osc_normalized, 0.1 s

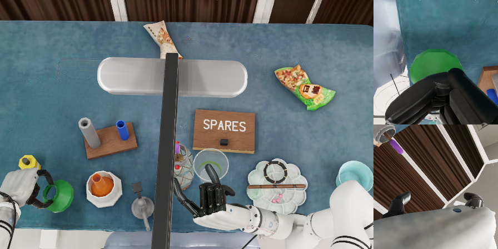R 284 -32 359, 84 54 5, -46 65 61, 98, tips -2 75 139, -10 162 144, -18 70 92, -34 75 80, -51 77 69. L 313 341 102, 3 -53 -85, 100 9 -2, 41, tips -1 94 123, 16 130 147, 20 69 88, 37 74 78, 53 77 69. Camera 7 -18 1209, 42 0 -91, 0 -100 0

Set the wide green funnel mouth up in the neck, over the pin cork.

[-0.007, 0.006, -0.007, -0.087, -0.047, -0.001, -0.97, 0.000, 0.000, 0.000, 0.000, 0.000, 0.000, 0.000, 0.000, 0.000, 0.000, 0.000, 0.000, 0.000, 0.000, 0.000, -0.011, -0.047, 0.050, -0.102, 0.008, 0.016, 0.56, 0.000, 0.000, 0.000, 0.000, 0.000, 0.000, 0.000, 0.000, 0.000, 0.000, 0.000, 0.000, 0.000, 0.000, 0.000]
